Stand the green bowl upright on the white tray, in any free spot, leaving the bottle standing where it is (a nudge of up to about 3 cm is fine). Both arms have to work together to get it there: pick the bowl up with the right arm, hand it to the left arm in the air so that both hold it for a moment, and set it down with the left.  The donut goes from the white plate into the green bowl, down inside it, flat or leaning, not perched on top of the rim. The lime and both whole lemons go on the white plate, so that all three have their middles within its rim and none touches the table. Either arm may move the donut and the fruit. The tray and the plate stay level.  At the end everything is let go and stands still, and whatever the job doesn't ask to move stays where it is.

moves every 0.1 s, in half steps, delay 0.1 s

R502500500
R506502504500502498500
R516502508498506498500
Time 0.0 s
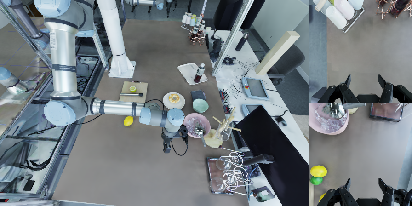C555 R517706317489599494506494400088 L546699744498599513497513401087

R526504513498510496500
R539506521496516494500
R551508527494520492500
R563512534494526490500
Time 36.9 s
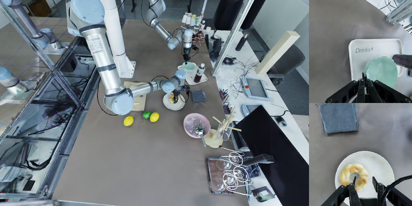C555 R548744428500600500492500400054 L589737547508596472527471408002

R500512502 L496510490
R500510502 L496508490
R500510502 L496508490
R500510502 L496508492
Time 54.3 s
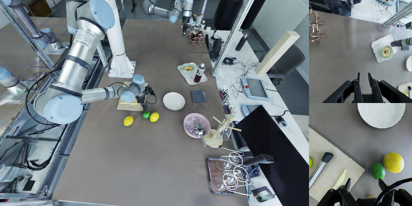C555 R472734398500600498556498417088 L582692608498596471493471404030

R377466373
R395458391
R414458408504502500500
R432462428
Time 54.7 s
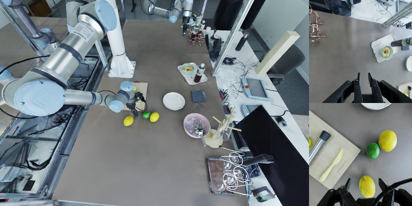C555 R456729383500600499556499417088 L582692608498596471493471404030

R451470447
R469480467
R481488480
R490496488
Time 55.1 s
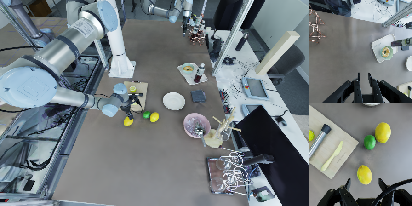C555 R452727378500600500555500417088 L582692608498596471493471404030

R494498494
R496500496
hold
hold
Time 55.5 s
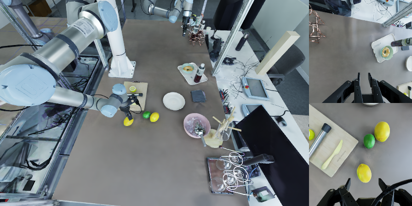C555 R451726377500600500555500417088 L582692608498596471493471404030

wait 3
R500512498500484500500
R498524494500468500500
R498524496500466500500
R498530494500458500500
R496534494500452500500
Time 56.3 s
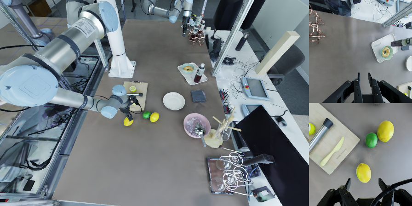C555 R451729376500600500564500423088 L582692608498596471493471404030

R498530494500458500500
R498532496500470500500
R500534500500482500500
R500534502500490500500
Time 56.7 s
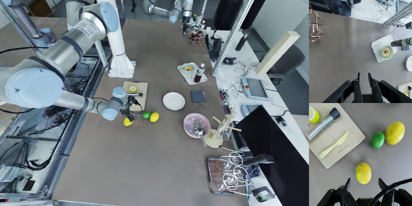C555 R450732375500600500575500434088 L582692608498596471493471404030

R500534502
R500532502
R502530502
R502526504
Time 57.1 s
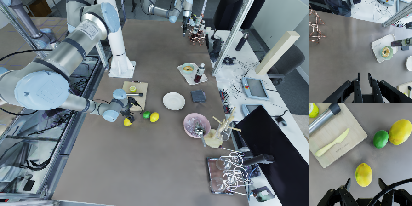C555 R450736375500600499577500436088 L582692608498596471493471404030

R502524504
R502522504
R500520504
R500518504
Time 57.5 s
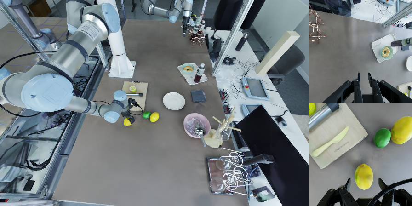C555 R450740375500600499577500436088 L582692608498596471493471404030

R500516504
R502516504
R502514504
R502514502
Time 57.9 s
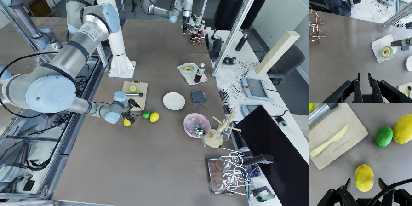C555 R450741375500600499577500436088 L582692608498596471493471404030

R502512502
R500510502
R500510504
R500510504
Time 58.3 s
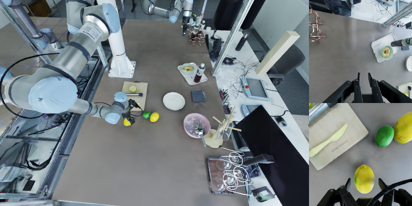C555 R450743375500600499577500436088 L582692608498596471493471404030

R502510504
R502508504
R502508504
R502508504
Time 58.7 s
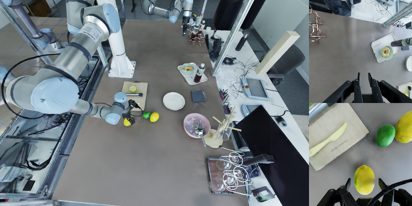C555 R450744375500600499577500436088 L582692608498596471493471404030

R500508504
R500508504
R500508504
R502508504
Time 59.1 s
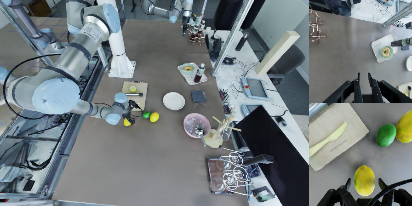C555 R450744375500600499577500436088 L582692608498596471493471404030

R502506504
R502504504
hold
hold
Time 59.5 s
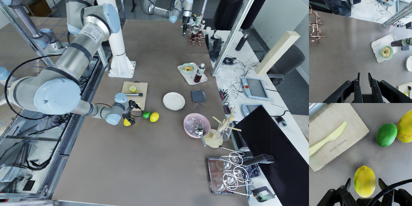C555 R450745375500600500577500436088 L582692608498596471493471404030

hold
hold
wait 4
R500498498500500500460
R500498498500500500460
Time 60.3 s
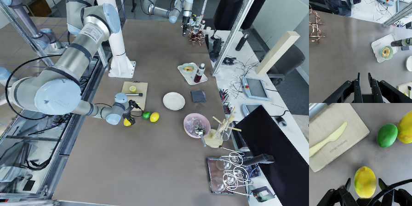C555 R450745376500600500577500436088 L582692608498596471493471404030

R500498498500500500460
hold
R500498498500500500460
R498498498500500500460
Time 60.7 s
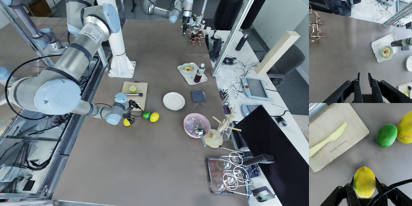C555 R450745376500600500577500436064 L582692608498596471493471404030

R500486498500500500460
R500472500500500500460
R518450508
R536432513
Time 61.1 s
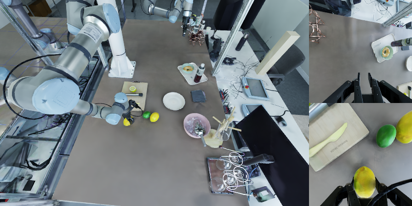C555 R451743375500600500577500436063 L582692608498596471493471404030

R567414522
R593400530
R613394537
R625390545
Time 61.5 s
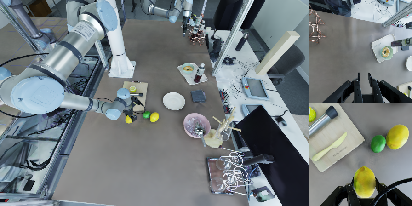C555 R461731378500600499577500436063 L582692608498596471493471404030

R633390547
R637392548
R639392548
R607418537
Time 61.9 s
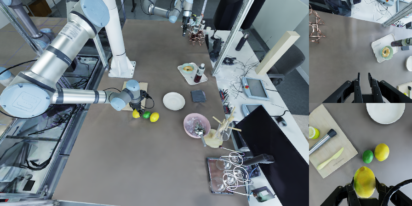C555 R475720383500600499577500436063 L582692608498596471493471404030

R609418537
R605422535
R611420537
R587436530
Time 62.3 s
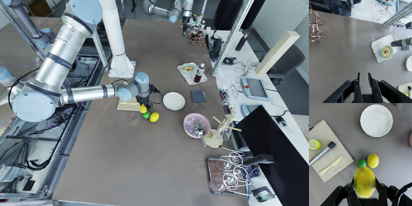C555 R488711387500600500577500436063 L582692608498596471493471404030

R561456522
R534474513
R518486508
R510492506
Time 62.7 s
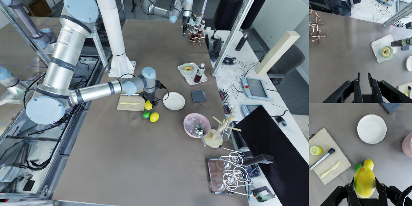C555 R495705390500600500577500436063 L582692608498596471493471404030

R506496504
R502498502
hold
hold
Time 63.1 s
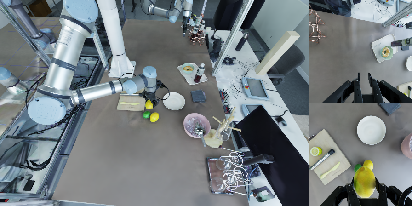C555 R495705390500600500577500436063 L582692608498596471493471404030

hold
R508508504
R532524515
R569550534
R612578561
R650602592
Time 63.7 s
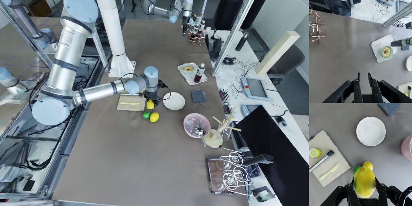C555 R501708393500600500577500436063 L582692608498596471493471404030

R679616627
R647594608
R656592634
R658588656
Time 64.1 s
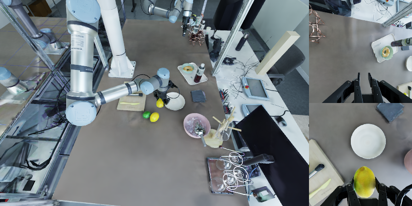C555 R522722408500600500577500436063 L582692608498596471493471404030

R663584682
R626564649
R616556651
R596544638
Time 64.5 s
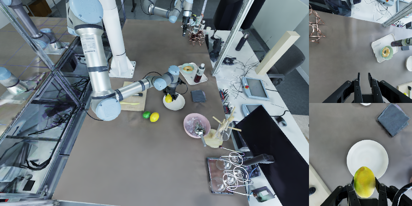C555 R538730425500600500577500436063 L582692608498596471493471404030

R575534614
R552524581
R529514549
R515510526
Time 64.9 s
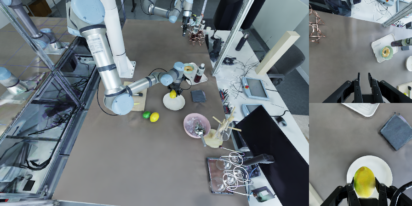C555 R547733438500600500577500436063 L582692608498596471493471404030

R506506512
R502504506
R500504502
R498504502
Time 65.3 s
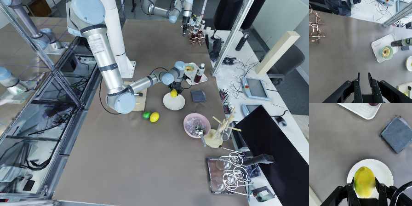C555 R548733439500600500577500436063 L582692608498596471493471404030

hold
hold
R498508500
R500514500
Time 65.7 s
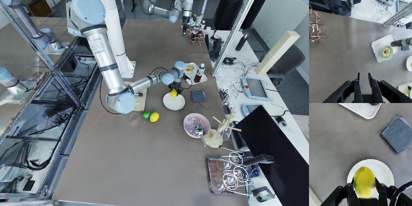C555 R547734439500600500577500436063 L582692608498596471493471404030

R500520500
R500522502
R500522502
R500520502
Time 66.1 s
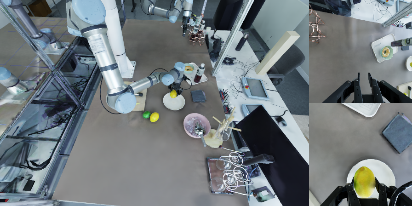C555 R547736439500600500577500436063 L582692608498596471493471404030

R502518502
R502518502
R502516500
R502514500
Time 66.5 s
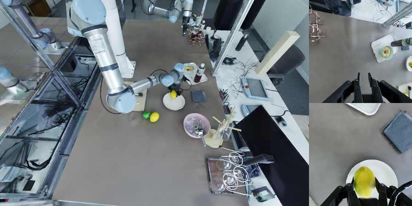C555 R547739440500600500577500436063 L582692608498596471493471404030

R500514500
R500512500
R500510502
R500510502
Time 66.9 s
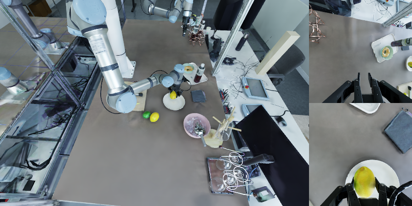C555 R547741439500600500577500436063 L582692608498596471493471404030

R502508502
R502508500
R502508500
R502506500
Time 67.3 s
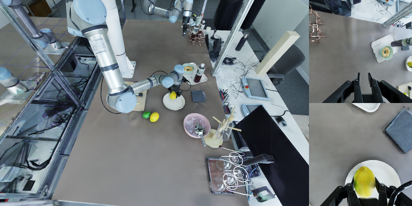C555 R547742440500600500577500436063 L582692608498596471493471404030

R500506500
R500506500
R500506502
R500508500
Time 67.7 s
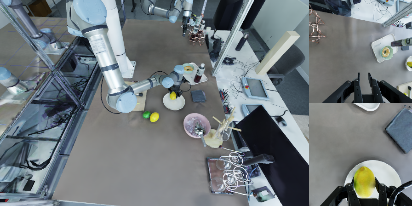C555 R547743440500600500577500436063 L582692608498596471493471404030

R502508500
R502506500
R502504502
hold
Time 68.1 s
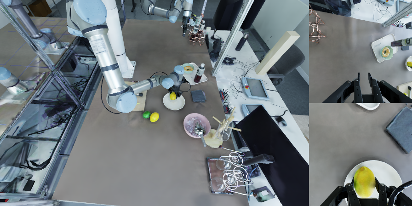C555 R547744439500600500577500436063 L582692608498596471493471404030

hold
hold
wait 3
R500498500500500500522
R500498500500500500522
